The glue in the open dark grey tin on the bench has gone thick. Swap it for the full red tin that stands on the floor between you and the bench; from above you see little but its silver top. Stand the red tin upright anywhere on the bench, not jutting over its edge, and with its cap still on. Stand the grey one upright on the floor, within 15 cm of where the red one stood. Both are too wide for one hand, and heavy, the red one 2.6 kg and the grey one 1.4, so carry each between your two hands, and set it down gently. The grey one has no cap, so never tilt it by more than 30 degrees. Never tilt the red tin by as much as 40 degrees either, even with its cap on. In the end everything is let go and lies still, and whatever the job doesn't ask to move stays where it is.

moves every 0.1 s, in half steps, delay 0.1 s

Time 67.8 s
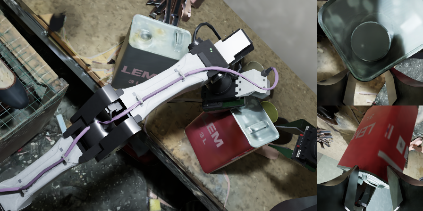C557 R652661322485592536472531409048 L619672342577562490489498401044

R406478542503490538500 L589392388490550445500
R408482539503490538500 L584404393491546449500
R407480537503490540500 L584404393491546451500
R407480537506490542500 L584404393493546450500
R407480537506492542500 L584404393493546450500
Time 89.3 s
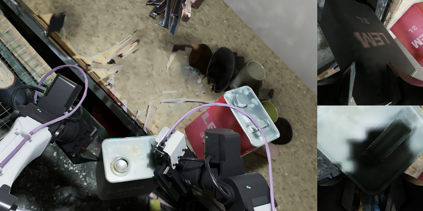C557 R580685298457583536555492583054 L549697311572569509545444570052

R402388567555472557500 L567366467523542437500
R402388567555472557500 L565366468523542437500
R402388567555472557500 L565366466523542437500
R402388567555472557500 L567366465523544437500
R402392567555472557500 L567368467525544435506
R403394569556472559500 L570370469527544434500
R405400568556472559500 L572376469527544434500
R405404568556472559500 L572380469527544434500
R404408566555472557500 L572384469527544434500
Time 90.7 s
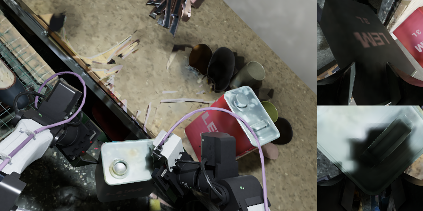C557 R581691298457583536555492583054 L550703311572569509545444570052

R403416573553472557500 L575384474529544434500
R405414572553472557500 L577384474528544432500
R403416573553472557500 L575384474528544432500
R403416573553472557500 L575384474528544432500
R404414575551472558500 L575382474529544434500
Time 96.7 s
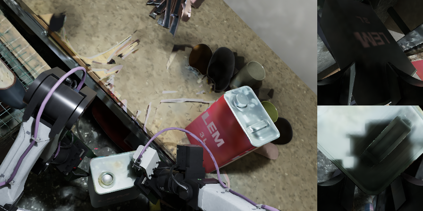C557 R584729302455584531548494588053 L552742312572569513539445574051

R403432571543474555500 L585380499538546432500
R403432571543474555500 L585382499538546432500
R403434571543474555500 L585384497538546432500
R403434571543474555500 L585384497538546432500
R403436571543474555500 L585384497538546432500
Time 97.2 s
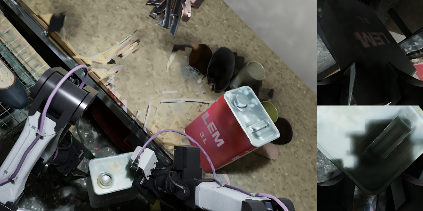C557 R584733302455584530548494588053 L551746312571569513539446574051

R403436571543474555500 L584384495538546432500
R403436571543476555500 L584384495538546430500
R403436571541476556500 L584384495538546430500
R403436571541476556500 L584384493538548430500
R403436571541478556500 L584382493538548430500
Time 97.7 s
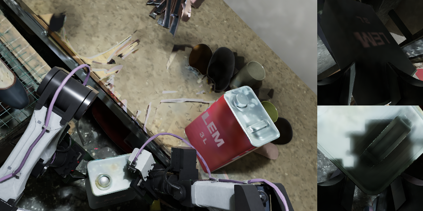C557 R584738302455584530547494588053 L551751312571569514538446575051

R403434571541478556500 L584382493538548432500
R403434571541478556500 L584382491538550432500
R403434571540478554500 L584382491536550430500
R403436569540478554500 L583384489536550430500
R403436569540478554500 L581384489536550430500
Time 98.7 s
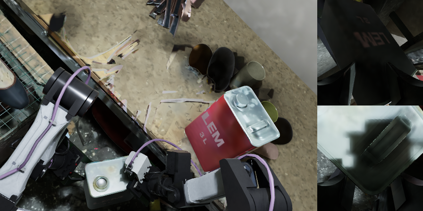C557 R584745302455584531547493588053 L551758312571569514539445574051

R401436571540480554500 L580386483532552431500
R401434571540480554500 L578386482532552431500
R399434571540480554500 L578386482532552431500
R400432573540480554500 L578386480532552431500
R400432573540480554500 L578386480532552431500
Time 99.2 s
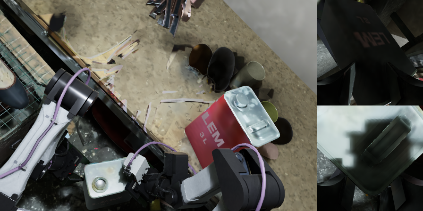C557 R584749302455584531548493588053 L551761312571569513539445574051

R400432575542480553500 L578386480532552431500
R400432577543480555500 L578386482532552431500
R401430579545480555500 L578386480532552431500
R399430581545480555500 L578386480530552431500
R399428583545480555500 L578386480530552431500
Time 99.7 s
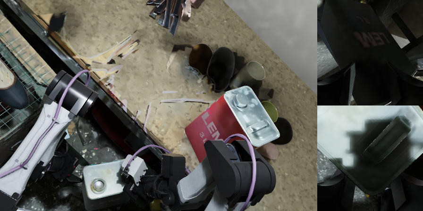C557 R584752302455584531548493587053 L551765312571569513539445574051

R399428583545480555500 L578386480530552431500
R398426586547480555500 L577386478530552431500
R398426588547480555500 L577388478528554430500
R398426590547480555500 L577388478528554430500
R399426592549480554500 L577388478528554430500
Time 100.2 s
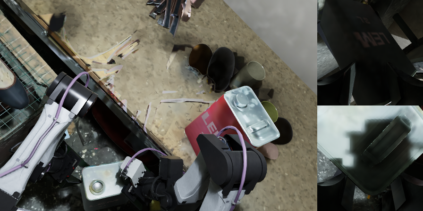C557 R584755301455584532549493587053 L551768312571569513540445573051

R397426592549480554500 L575388476528552432500
R395426592549480554500 L575390474526552432500
R395426594549480554500 L575390474526552430500
R398426598550480554500 L575390476526552430500
R398424600550480554500 L577390478526552430500
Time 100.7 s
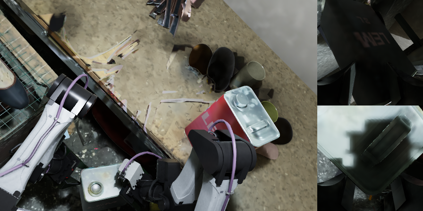C557 R583759300455584532550494586053 L551771311571569512541445573051

R397424602550480554500 L575392478526552432500
R397424602550480554500 L575392478524552433500
R397426602550480554500 L575394478524552433500
R397426602550480554500 L573396477522552433500
R397428602550480554500 L573396475522550433500
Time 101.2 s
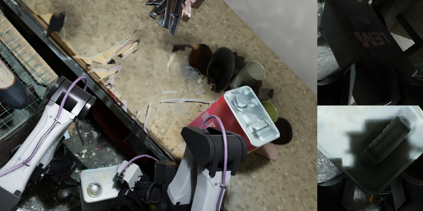C557 R583762300456583533551493586053 L551775311571569511542445572051

R396428600550478554500 L572398473522550433500
R396428600550478554500 L572398473520550433500
R396426600552478553500 L575396476522550433500
R396426600553478555500 L575396478522550433500
R397426602553478555500 L575398478522550433500
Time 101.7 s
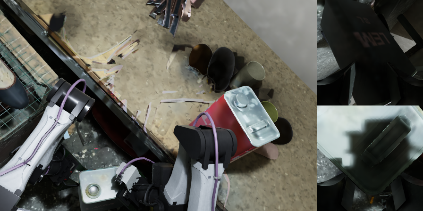C557 R583767300456583534552493585053 L551779311571569511543445571051

R399426602550478554500 L575398478522550433500
R398424600550478554500 L576396480522550433500
R398422598550478554500 L576394480520548433500
R400422596549478554500 L573392478520548433500
R398416596549478554500 L573388478520548433500
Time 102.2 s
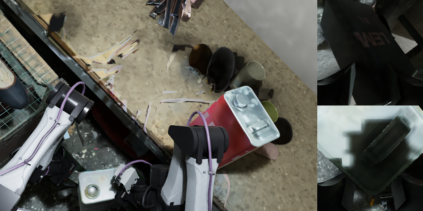C557 R583770300456583535552492585053 L552782312571569511543444571051

R398412596549476554500 L573384477520548433500
R398410596549478554500 L573382477520548433500
R398410596549478554500 L573380478520548433500
R398410596549476554500 L573380477520548433500
R398410596549476554500 L573380478520548433500
R400410596549476554500 L573380478520548433500
R400410596549478554500 L573380478520548433500
R398412598549476554500 L573384478520548433500
R398414600550476554500 L573388478520548433500
R398420600551476556500 L573392478520548433500
R398424600553476555500 L573396478521548435500
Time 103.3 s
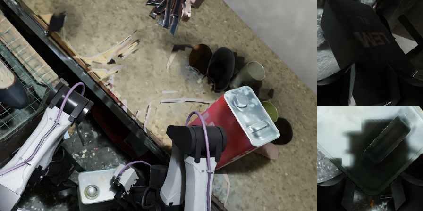C557 R583771300456583535552492585053 L552783312571569511543444571051

R398426600553476555500 L574400480521548435500
R399428602553474555500 L574402482521546435500
R399430602551474556500 L574406484521544435500
R399432602551474556500 L575406486521544435500
R399434602551474556500 L575408488521544435500
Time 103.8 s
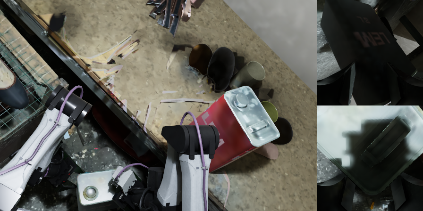C557 R583776299456583535552492585053 L551788311571569511544444571051

R399434604553474555500 L575408490521544435500
R399436604551472556500 L574408493521542437500
R399438604551472556500 L574410493521542437500
R401440602551472556500 L574412495519542438500
R400444598549472554500 L574414495519542436500
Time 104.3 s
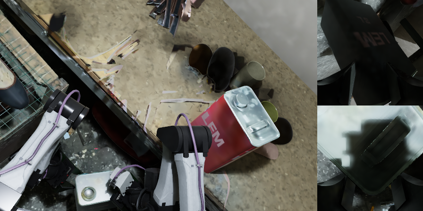C557 R583782300455582535551491585053 L551794312571570512543444571051

R399448592545472555500 L574414493521542435500
R398450588542470553500 L574414493521544435500
R397450584540470554500 L574410493521544435500
R395450582540470554500 L576406492521546435500
R395446580538472552500 L575402490520546433500
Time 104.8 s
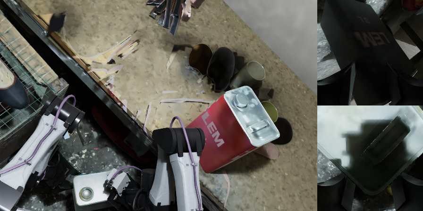C557 R582789302454581536550491586053 L550801313570570514542443571051

R397444580538474552500 L577400488518548434500
R397442580538474550500 L577396488518548432500
R397444582538476550500 L577396486518548432500
R397442582538476550500 L576394484518548432500
R399440581538476550500 L576392484516550432500
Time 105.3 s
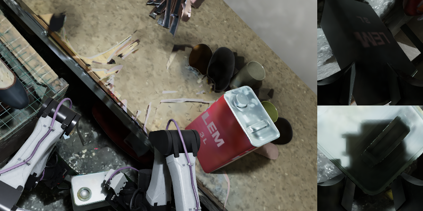C557 R582794303453581536549490587053 L549805314570570515542443571051

R399436583537478548500 L578390484516550432500
R399434583537478548500 L579390486516550432500
R403436579535478546500 L576392482514548434500
R404438575533478547500 L573396478512546435500
R406438574533478547500 L573394477513546437500
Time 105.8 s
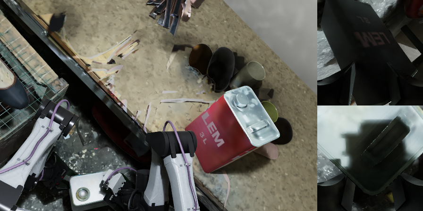C557 R581797303453581536549490587053 L548808314569570515542443571051

R406436574533478547500 L573394477513546437500
R406436574533480547500 L573392477513546437500
R406436574533480547500 L573392477513546437500
R406436574533480547500 L573392477513546437500
R406436576533480547500 L573392478513546439500
R406436576533480547500 L573392478513546439500
R406436576533480547500 L573392478513546439500
R417446568528482542500 L566406482512540445500
R428454560525484536500 L559418487509534452500
R438464550520488531508 L551432491509528460509
R450472540516490523500 L541446492506522468500
R461480532513492518500 L532458496506516475500
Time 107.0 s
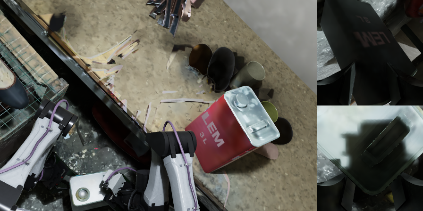C557 R581797303453581536549490587053 L549808314570570515542443570051

R471486521508494513500 L524470500505512481500
R478492514506496509514 L517480503504508487514
R487496506503496506500 L509488504502504491500
R496496503503498504508 L503494508501502496508
R510492498500500502500 L496498509502500500500
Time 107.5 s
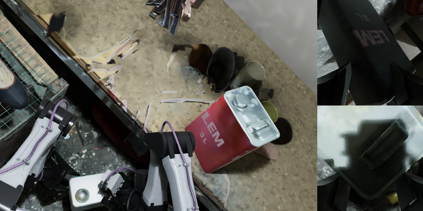C557 R580798302453581534548491587067 L549808313571569514542443571064

R513488504502500502517 L496496511502500500518
R514484510505500503517 L496492513504500499518
R510482512507502505514 L497490515506500499516
R504482509505500505500 L501490514508502497505
R497484507505500505500 L503490514508502497500
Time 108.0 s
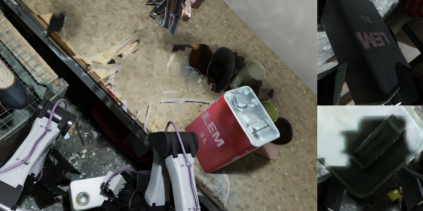C557 R583798302454582534548490587085 L548808313570570513542445572085

R495484505503500506500 L502490512508502497500
R495484505503500508500 L502490512506502497500
R494484503503500506500 L502490512506502497500
R498480502 L504478509506502497500
R500478498 L503468508
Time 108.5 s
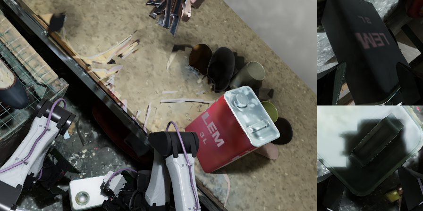C557 R582797302453581535547490587086 L547808313570570514542444571086

R502470500500502500500 L504450509
R501462506502504500500 L508434523507502495500
R500446510500506498500 L512418530509502494500
R498436509499506496500 L512410530511502494500
R491428506497506496500 L511414524509502494500
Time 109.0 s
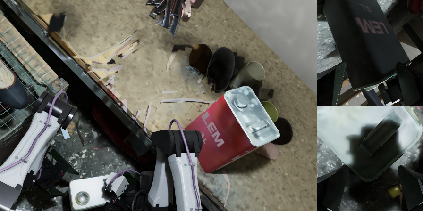C557 R583790301453581534548491587086 L545798311569572511543447573086

R486428501495506497500 L510422521507502495500
R483432495493504497500 L509430517505500495500
R484436491491506498500 L510434512503500495500
R484438489493506497500 L508434501
R484440489493506497500 L508434490499500496500
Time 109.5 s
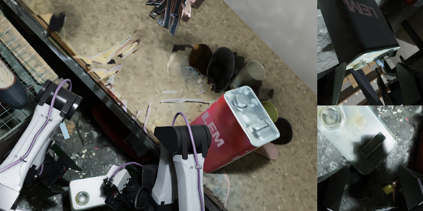C557 R578776303451580536547489588086 L545787310568572510544448573086

R486450488495506497500 L508440478
R490460492495506497500 L509446474501500496500
R496476491495506497500 L511458480
R502486489493506497500 L512466488504498497500
R504494491493506497500 L514476508508496497500
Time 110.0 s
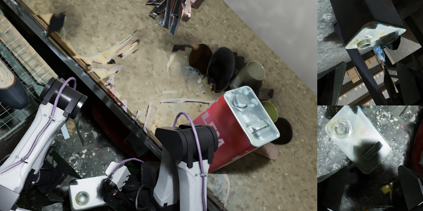C557 R575766303450578537546488588086 L543779301568573506545452575086

R504498491493506497500 L513482516508496497500
R505498493493506497500 L512488522508496497500
R505498493493506497500 L510490521508496499500
R505498493495506497500 L509490519506496499500
R505498493495506497500 L508490519506496499500
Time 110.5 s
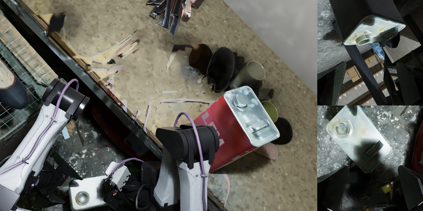C557 R575766303450579536546489588086 L544777301569572507544451575086

R505498493495506497500 L507492515506498499500
R503500495 L504494513
L503498508
hold
hold
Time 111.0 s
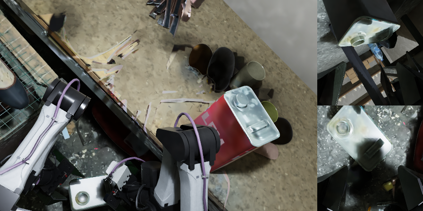C557 R575766302452580536548490587086 L545776303569572509543449574086

hold
hold
hold
hold
hold
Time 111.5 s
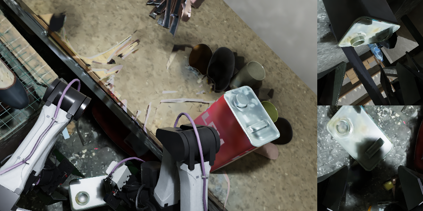C557 R575766302452580536548490587086 L545777303569572509543449574086

hold
hold
hold
hold
hold
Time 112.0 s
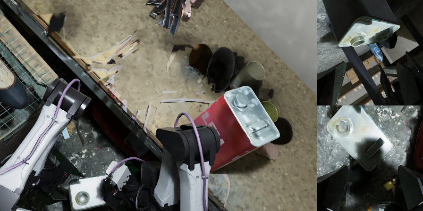C557 R575766302452580536548490587086 L545777303569572509543449574086

hold
hold
